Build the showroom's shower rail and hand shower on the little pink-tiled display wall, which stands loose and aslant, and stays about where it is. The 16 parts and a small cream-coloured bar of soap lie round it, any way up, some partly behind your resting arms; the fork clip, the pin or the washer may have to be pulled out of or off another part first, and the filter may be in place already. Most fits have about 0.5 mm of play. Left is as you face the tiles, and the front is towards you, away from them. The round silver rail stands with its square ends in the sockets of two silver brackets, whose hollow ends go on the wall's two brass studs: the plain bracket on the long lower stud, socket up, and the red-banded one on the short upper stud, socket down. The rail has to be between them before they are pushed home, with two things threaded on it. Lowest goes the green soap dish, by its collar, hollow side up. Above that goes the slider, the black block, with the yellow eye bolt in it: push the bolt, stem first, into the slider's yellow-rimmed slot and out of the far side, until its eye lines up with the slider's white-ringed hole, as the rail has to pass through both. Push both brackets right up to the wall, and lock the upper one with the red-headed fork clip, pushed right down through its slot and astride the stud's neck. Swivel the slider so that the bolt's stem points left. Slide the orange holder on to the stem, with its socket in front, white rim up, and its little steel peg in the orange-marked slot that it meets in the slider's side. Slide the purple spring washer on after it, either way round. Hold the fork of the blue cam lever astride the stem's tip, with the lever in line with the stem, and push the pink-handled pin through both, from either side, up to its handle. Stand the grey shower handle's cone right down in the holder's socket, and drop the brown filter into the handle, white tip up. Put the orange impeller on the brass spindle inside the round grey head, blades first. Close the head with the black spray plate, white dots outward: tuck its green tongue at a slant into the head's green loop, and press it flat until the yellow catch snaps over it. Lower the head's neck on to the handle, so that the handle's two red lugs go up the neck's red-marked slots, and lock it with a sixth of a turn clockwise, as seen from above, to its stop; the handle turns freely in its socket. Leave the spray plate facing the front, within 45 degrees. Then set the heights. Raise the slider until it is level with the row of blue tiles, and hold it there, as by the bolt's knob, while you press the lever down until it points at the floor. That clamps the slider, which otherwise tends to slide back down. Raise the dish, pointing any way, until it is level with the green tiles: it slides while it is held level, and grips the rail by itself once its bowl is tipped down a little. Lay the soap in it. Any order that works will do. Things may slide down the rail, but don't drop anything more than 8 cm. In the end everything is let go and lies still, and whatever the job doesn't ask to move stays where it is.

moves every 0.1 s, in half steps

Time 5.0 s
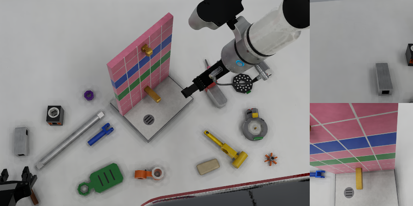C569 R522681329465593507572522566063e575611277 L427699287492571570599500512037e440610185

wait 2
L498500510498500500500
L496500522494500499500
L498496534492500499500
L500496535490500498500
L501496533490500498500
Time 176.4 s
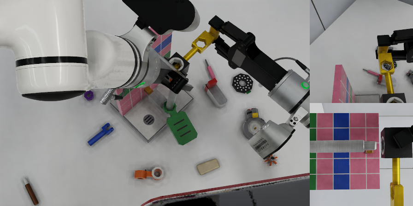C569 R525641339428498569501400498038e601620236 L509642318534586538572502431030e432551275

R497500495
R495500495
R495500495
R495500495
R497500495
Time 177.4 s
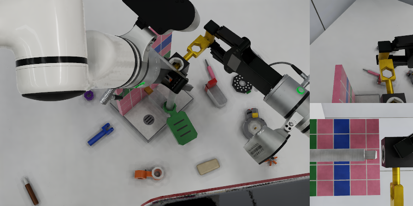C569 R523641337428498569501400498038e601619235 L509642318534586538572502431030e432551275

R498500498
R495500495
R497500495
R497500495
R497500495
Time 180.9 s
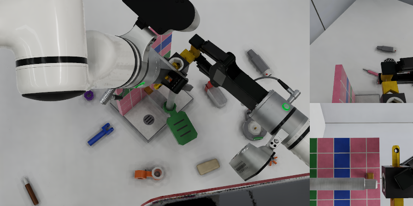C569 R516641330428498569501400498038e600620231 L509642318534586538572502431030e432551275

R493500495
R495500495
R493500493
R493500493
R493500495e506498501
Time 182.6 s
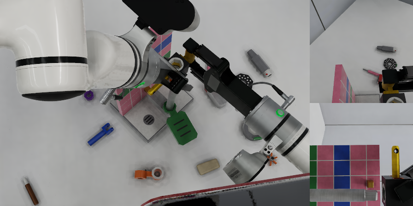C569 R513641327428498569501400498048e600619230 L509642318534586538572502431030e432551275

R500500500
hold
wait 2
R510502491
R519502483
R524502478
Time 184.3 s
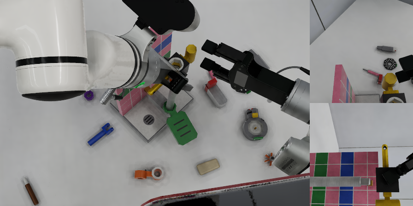C569 R521640325414509551492400506049e620606245 L509642318534586538572502431030e432551275

R496494522495482493500
R499488530497482491500
R498492522499486494500
R499492520499488494500
R499494518497486495500
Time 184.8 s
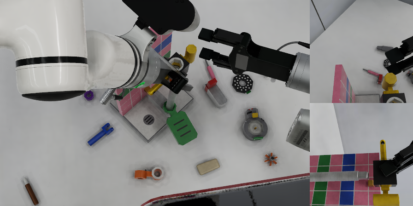C569 R520638330409516539487401508049e622599260 L509642318534586538572502431030e432551275

R498490522497486495500
R499492520497488493500
R497490518499490496500
R500492514501494496500
R500494512498492498500
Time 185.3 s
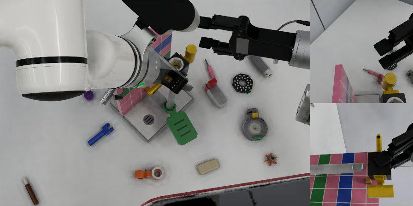C569 R519637334407520530482402510049e621593270 L509642318534586538572502431030e432551275

R500496512498490498500
R500494514499492496500
R498494510499492496500
R500494510499492496500
R500496510498494498500
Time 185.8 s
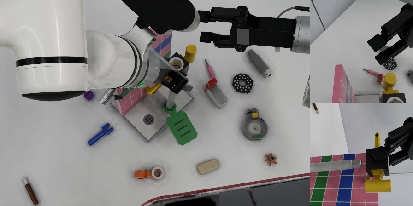C569 R519636336405523523479403510049e618590276 L509642318534586538572502431030e432551275

R498494510500494498500
R499496508500494498500
R497496506
R497498504498496500500
L502500500502500502490
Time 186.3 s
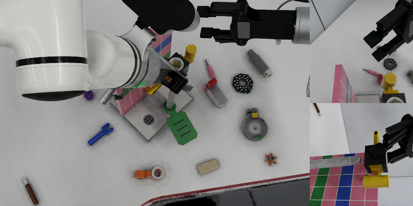C569 R519635338405524519477403510049e616588279 L509642318534586538572502431030e432551276

L502500498
L505502495502504502490
L503502496
L503502494504502503490
L503502496
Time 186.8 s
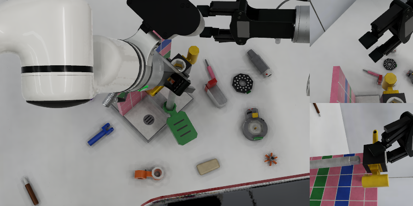C569 R519635338405524519477403510049e615588280 L510642317534586539571504430030e433551276

L503502494503502505490
hold
L505500495
L503502496502502502490
hold
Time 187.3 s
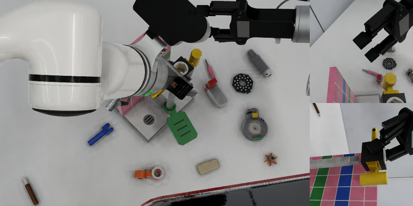C569 R519635338405524519477403510049e615588280 L510642317533586540570506429030e434551277

hold
hold
hold
L500500502500502502490
L500502502500504500490
L499502506500504500490
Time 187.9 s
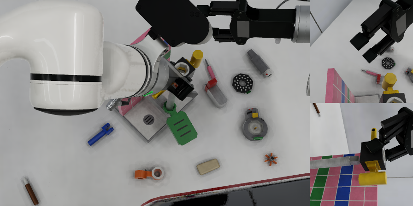C569 R519635338405524519477403510049e615588280 L511642316533586539568507427030e434551277

L495502505498506500490
L497500506
L497502504
L498506502
L500506502
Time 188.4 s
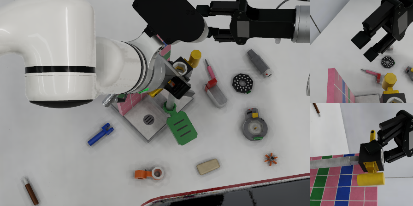C569 R519635338405524519477403510049e615588280 L510643317534586538567506426030e433551276

hold
L500502502
L500504502
L500506502
L500506500
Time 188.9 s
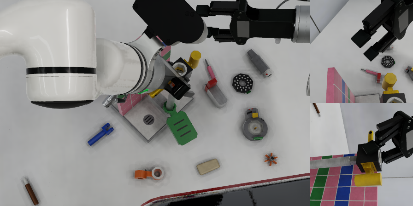C569 R519635338405524519477403510049e615588280 L510644317534586538567506426030e433552276

hold
L500504500
L502504500
L502506500
L500506502
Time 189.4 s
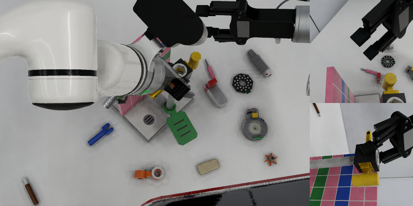C569 R519635338405524519477403510049e615588280 L510645317534586538567506426030e433553277

L500504500
L500504500e498514500
L500504500e498516500
L500506500
L500506502
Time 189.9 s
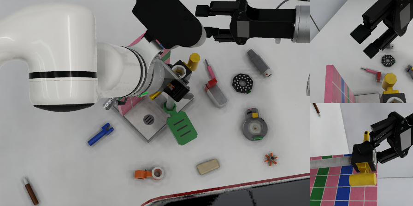C569 R519635338405524519477403510049e615588280 L510646317534586538567506426030e433555277

hold
L500504500
L502504500
L502506500
L500506500
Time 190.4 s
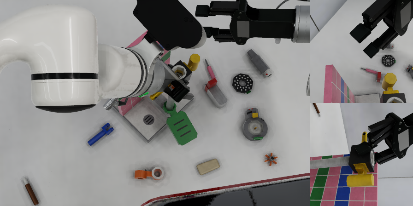C569 R519635338405524519477403510049e615588280 L510647317534586538567506426030e433556277

L500504500
L500504500
L502504500
L500506500
L500506500
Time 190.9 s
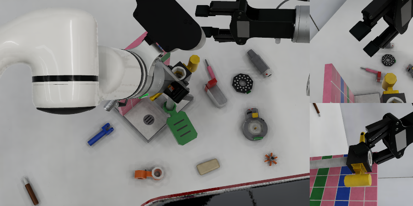C569 R519635338405524519477403510049e615588280 L510648317534586538567506426030e433556277

L500504500
L500504502
L500504502
L500506500
L502506500
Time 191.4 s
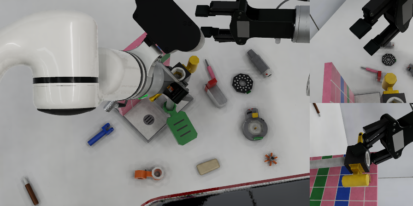C569 R519635338405524519477403510049e615588280 L510649317534586538567506426030e433557277

L500504500
L500504500
L500504500
L500506500
L500506500
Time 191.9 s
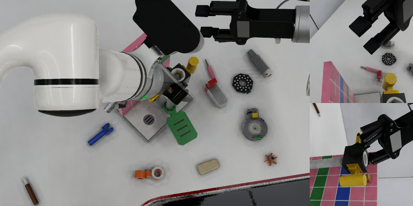C569 R519635338405524519477403510049e615588280 L510650317534586538567506426030e433558277

L500504500
L502504500
L502506500e498514500
L500506500e498516500
L500506500
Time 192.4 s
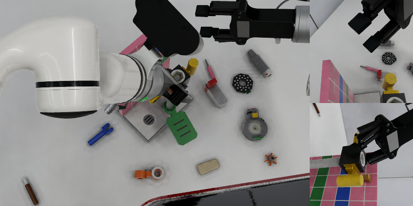C569 R519635338405524519477403510049e615588280 L510651317534586538567506426030e433560277

hold
L502502500
L500504502
L500506502
L500506500
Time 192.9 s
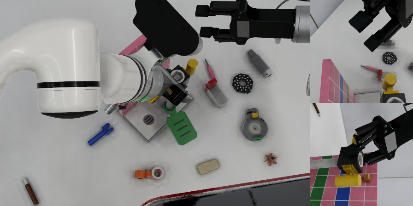C569 R519635338405524519477403510049e615588280 L510652318534586538567506426030e433561277

L500504498
L500504500
L502506500
L502506500
L500506500
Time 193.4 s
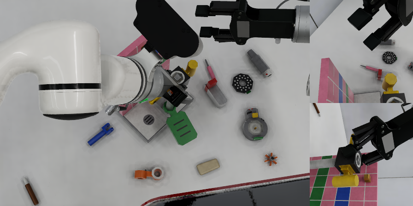C569 R519635338405524519477403510049e615588280 L510653318534586538567506426030e433562277

hold
L500504500
L500504500
L500506500
L500506500
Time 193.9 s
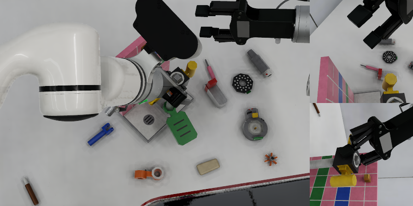C569 R519635338405524519477403510049e615588280 L509654318534586538567506426030e433562277

L500504500
L500504500
L500504500
hold
hold
